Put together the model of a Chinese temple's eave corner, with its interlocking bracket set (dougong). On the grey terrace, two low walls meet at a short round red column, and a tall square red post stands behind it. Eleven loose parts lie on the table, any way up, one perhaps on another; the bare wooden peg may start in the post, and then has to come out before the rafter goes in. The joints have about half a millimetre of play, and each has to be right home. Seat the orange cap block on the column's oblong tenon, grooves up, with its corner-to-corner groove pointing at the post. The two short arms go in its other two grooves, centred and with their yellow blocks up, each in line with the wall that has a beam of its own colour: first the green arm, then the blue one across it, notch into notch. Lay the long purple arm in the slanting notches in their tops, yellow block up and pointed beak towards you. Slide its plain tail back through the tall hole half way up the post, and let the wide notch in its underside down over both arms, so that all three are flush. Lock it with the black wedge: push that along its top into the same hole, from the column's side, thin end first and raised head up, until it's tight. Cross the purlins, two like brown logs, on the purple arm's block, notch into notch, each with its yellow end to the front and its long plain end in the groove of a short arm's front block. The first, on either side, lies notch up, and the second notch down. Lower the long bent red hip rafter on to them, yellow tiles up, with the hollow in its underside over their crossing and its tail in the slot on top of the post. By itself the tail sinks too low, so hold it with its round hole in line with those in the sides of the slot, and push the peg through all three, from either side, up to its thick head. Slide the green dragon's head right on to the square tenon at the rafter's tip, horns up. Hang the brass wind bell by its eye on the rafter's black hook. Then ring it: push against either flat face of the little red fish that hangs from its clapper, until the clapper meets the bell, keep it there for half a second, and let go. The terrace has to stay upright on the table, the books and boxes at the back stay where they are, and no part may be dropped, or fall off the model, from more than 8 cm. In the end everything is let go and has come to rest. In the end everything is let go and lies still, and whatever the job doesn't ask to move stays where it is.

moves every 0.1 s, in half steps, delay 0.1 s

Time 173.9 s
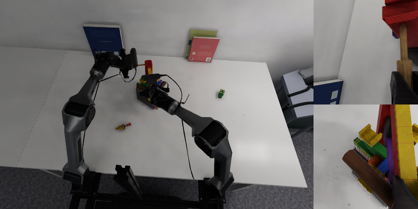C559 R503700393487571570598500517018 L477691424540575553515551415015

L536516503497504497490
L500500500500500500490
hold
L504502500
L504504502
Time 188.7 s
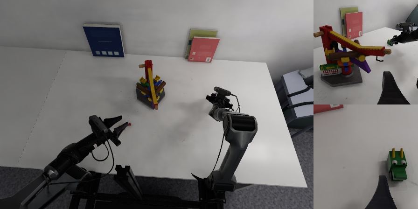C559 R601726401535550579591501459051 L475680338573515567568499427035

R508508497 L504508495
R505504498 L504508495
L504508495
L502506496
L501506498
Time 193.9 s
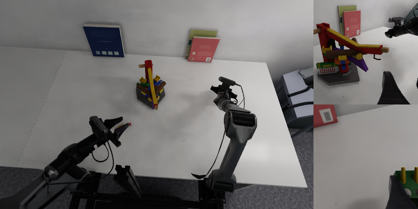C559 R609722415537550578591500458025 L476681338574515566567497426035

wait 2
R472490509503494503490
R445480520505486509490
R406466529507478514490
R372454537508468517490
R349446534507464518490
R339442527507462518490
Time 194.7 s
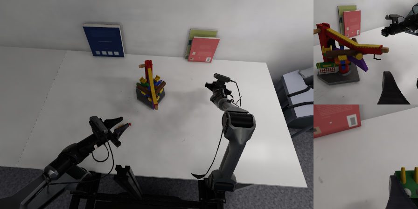C559 R592716420521549584595510471025 L476681338574515566567497426035

R336442515503462519490
R336442506501462518490
R337442493499462517490
R338440485500462515490
R341440473496464514490
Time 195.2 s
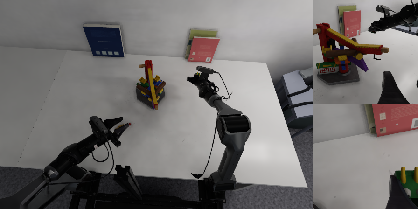C559 R559703421492549587597523496025 L476681338574515566567497426035

R343440464494464513490
R347440450493466510490
R351440441491466509490
R358440431490468507490
R364438422489470504490
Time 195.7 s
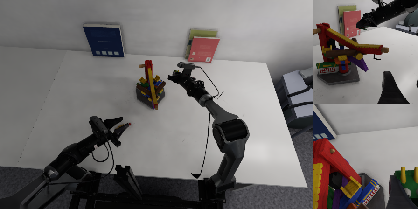C559 R528690411467550580593532519025 L476681338574515566567497426035

R373438411490474502490
R379438403488476501490
R391442391487480499490
R401446382485482495490
R421460373481488489490
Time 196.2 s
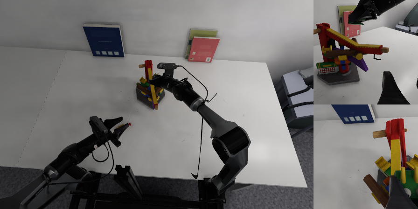C559 R503677391453556568588535532025 L476681338574515566567497426035

R440474369478494486490
R471506373477504477490
R495530382476514470490
R526562402476524461490
R551586415476530455490
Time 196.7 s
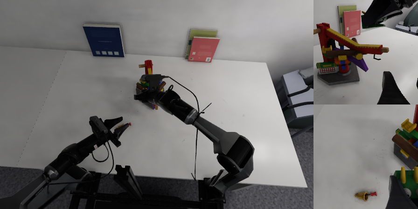C559 R495676364463572558593526526025 L476681338574515566567497426035

R567586433483534453490
R571576444490534454490
R562556468498530460490
R554544487502528466490
R535534509502518477490
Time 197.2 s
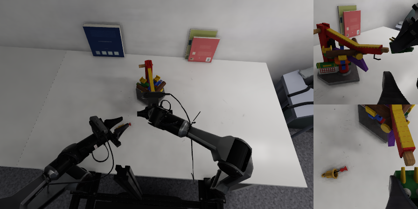C559 R506688353495582557600502505025 L476681338574515566567497426035

R518530523503510484490
R508522521500504489490
R504516515501502492490
R504510511502502495490
R503508508
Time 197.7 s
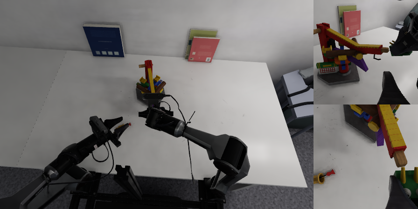C559 R508691355502582557600497502025 L476681338574515566567497426035

R503508508
R503508508
R502506505
R503506503
hold
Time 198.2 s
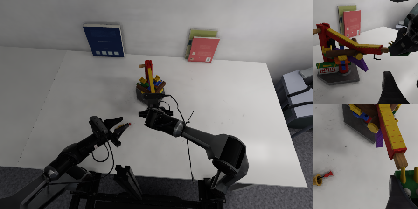C559 R508692356503582557600495502025 L476681338574515566567497426035

hold
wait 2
R500504504
R500504509
R500504511
R497502512
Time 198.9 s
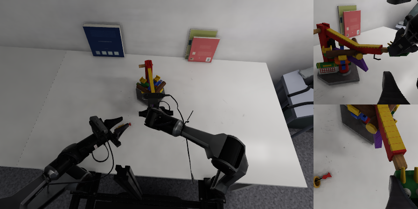C559 R509693357505582557600494500025 L476681338574515566567497426035

R493498510
R491496511504498502490
R493496510
R495496507
R498498505
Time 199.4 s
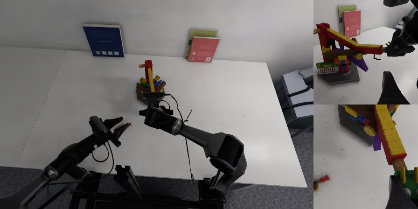C559 R509693358505581558600493500025 L476681338574515566567497426035

R501502503
R504504502500500500490
R504504502
R506504501
R506506501
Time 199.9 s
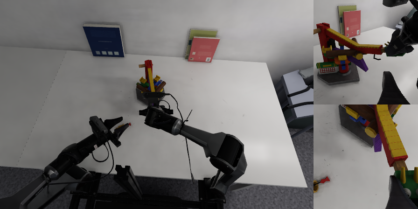C559 R509693359505581558600494501025 L476681338574515566567497426035

R506506501
R505506502
R505506502502498501490
R505506502504494502490
R505506502505492502490
R506504501507492503490
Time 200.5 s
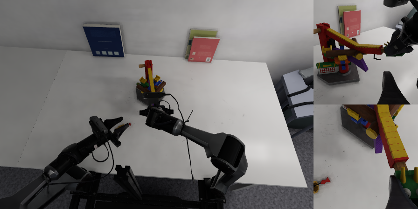C559 R509694359502580560600495503025 L476681338574515566567497426035

R504504500507492503490
R504504500509492504490
R504502500509490504490
R503502499509490504490
R502502501509490504490
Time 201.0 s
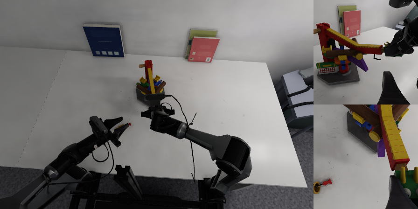C559 R509694360496576565599497510026 L476681338574515566567497426035

R502502501509490504490
R502500501509490504490
R501500503510490507490
R500500504507492505490
R499500508503496503490
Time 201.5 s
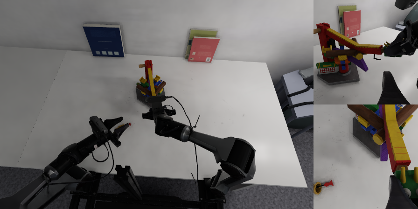C559 R509694361489571570599499516026 L476681338574515566567497426035

R498500510
R497502512
R494502513
R494502513
R497500512
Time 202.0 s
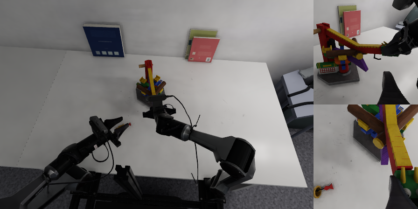C559 R509695363489570570599500516026 L476681338574515566567497426035

R498498510
R499498506
R499498506
R499498506
R499498506
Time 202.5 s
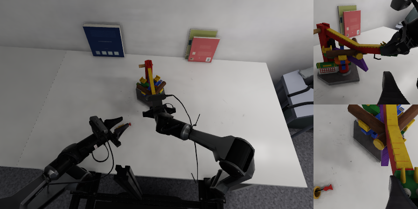C559 R509695363489571570599499517026 L476681338574515566567497426035

R499498506
R499498506
R500500500
hold
hold
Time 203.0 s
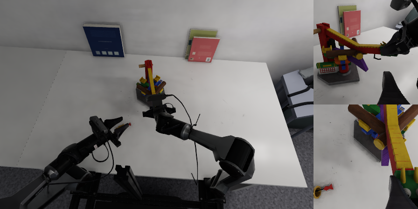C559 R509695363488571570599500517026 L476681338574515566567497426035

hold
R498500499
R495498496
R495498496500498500522
R497498497500498500522
R497498497500498500518
R495498496
R493498495
R493498495
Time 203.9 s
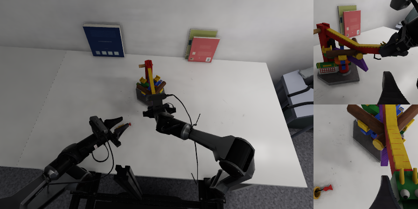C559 R509695363489571570599500516046 L476681338574515566567497426035

R493498495
R498486484 L489504519491490496514
R502472470 L479508539481480494514
R508454462497496501500 L462516562468464488507
R515442461493494501500 L447516579460452482500
R516434483491484505500 L437522584453444477500
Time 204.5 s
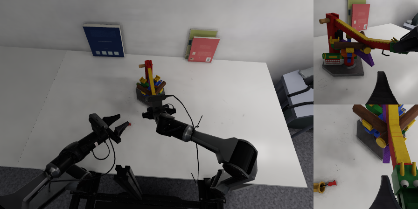C559 R509689359486571569598501520046 L472684345564523573576484437049

R513432501489476510500 L432528584448440475500
R512416523495466515500 L430536574446440474500
R508398532504460521500 L430540565445440471500
R517398531513458521500 L433546553445440471500
R527406527519460517500 L435550543446440469500
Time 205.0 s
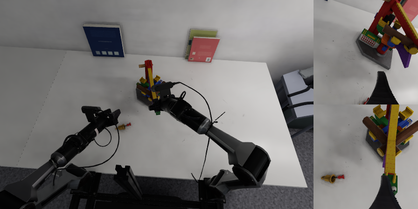C559 R513673363466571561591509539046 L458693358537545581588455484049

R544434515517464512500 L441552531446440469500
R554454506516466507500 L446552524446442469500
R560482494514466504500 L452552514447442468500
R562506484512466503500 L460554506447444468500
R560524472511468505500 L469556497447446468500
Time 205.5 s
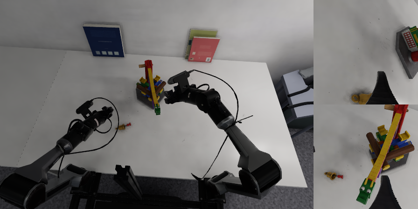C559 R525666366449564558579508561046 L448706362517571569572443540049

R556534462510470507500 L475550491447446466500
R549530458515474511500 L487546485446446463500
R543524458520476515500 L495544482446446463500
R535510465525482518500 L504540480446448463500
R530498472528486517500 L510534478445448460500
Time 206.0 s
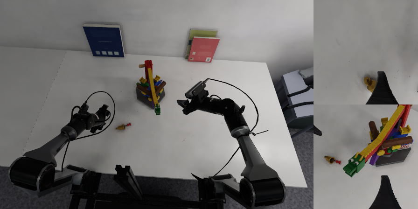C559 R538673360436553555567504574046 L446718358516590540532457584049

R524490480528492515500 L520526478445450460500
R522486486528496515500 L527520479448450459500
R516486489523498512500 L530512481453456464500
R511486490519500511500 L531506485456460465500
R504488491512500507500 L529500489464468469500
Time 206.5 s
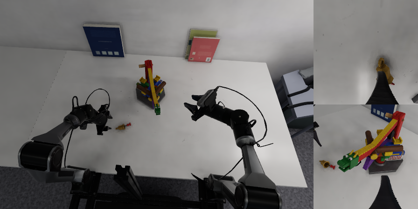C559 R543672359433540563567496574046 L451722355528594518497482598049

R497492492506498507500 L527496492468472473500
R494494493 L521494496477480479500
R493494490 L518492499483484484500
R493496490 L508492501491490491500
R494498493 L504494502495494496500
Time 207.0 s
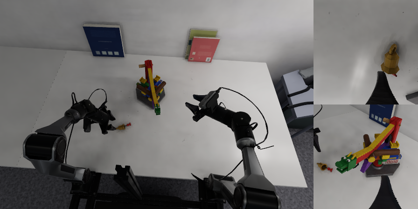C559 R544671359433538564567495574046 L455722353539592508482499598049

R496496494 L501494503
R497498497 L499494502
R499498497 L499494502
L499494502
L499496502
